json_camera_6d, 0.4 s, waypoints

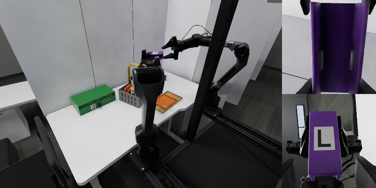R 143 -251 858, -92 38 -12, 23 75 62, 55. L 55 -226 857, 31 -66 69, 22 75 62, 36. Camera 662, 0 -84 -54
{"right": {"position": [0.143, -0.251, 0.858], "rotation": [-0.327, -0.539, 0.776, 0.228, 0.752, 0.619], "gripper": 0.055}, "left": {"position": [0.055, -0.226, 0.857], "rotation": [0.922, 0.040, -0.384, 0.225, 0.753, 0.618], "gripper": 0.036}}

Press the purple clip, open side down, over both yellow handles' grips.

{"right": {"position": [0.099, -0.235, 0.856], "rotation": [-0.310, -0.548, 0.777, 0.222, 0.753, 0.619], "gripper": 0.056}, "left": {"position": [0.055, -0.226, 0.857], "rotation": [0.922, 0.040, -0.384, 0.225, 0.753, 0.619], "gripper": 0.000}}
